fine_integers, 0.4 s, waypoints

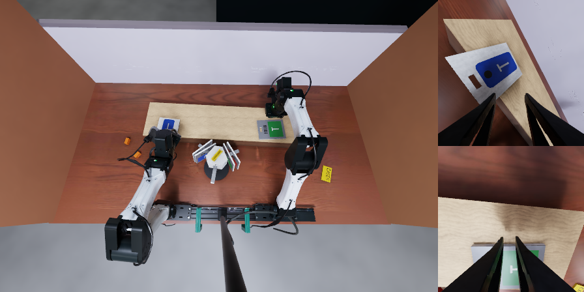R 488 -247 110, 24 1 -97, 7 -100 1, 20. L 348 253 146, 78 12 -61, 57 -54 62, 44. Camera 23 32 896, 34 -1 -94, 1 -100 1
48783,-24691,10974,-31150,-1065,-3789,1983,34815,25292,14636,22185,12886,11688,4424

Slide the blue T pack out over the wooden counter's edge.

48783,-24691,10974,-31150,-1065,-3789,1958,31172,26272,13163,17295,15641,12157,4402
